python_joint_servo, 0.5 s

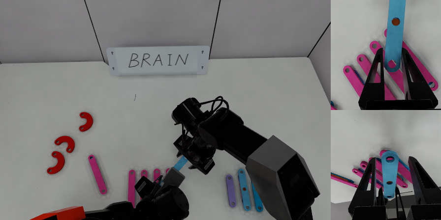R joints 37 125 -102 56 10 84, 296 -58 77, 7 28 -96, -67 -70 -25, 40. L joints -66 111 -58 3 32 -16, 234 7 70, 67 -27 -69, -58 -77 -26, 21. Camera 40 -4 847, 48 0 -87, -2 -100 -1
right.servo_j([0.650, 2.185, -1.783, 0.970, 0.173, 1.462])
right.gripper.move(0.040)
left.servo_j([-1.145, 1.946, -1.011, 0.050, 0.561, -0.273])
left.gripper.move(0.021)

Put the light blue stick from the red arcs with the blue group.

right.servo_j([0.652, 2.186, -1.766, 0.936, 0.173, 1.465])
right.gripper.move(0.009)
left.servo_j([-1.145, 1.949, -1.011, 0.052, 0.561, -0.273])
left.gripper.move(0.007)
